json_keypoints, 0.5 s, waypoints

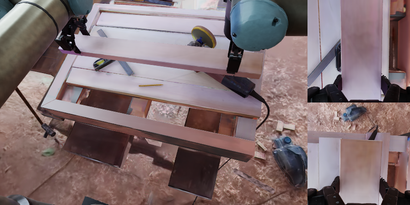R 550 -53 243, 0 -2 -100, -100 -2 0, 69. L 540 445 231, 0 -2 -100, -100 -1 0, 70. Camera 152 -27 768, 38 26 -89, 29 -94 -16
{"right": {"points": [550.1, -50.4, 362.6, 594.9, -51.9, 242.6, 505.4, -54.0, 242.6]}, "left": {"points": [540.0, 447.2, 351.4, 495.4, 444.2, 231.4, 585.0, 445.4, 231.4]}}

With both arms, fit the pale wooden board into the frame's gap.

{"right": {"points": [440.8, -57.3, 304.9, 465.9, -59.5, 184.9, 415.7, -60.6, 184.9]}, "left": {"points": [430.6, 441.8, 294.0, 406.1, 438.8, 173.9, 455.5, 439.8, 174.0]}}
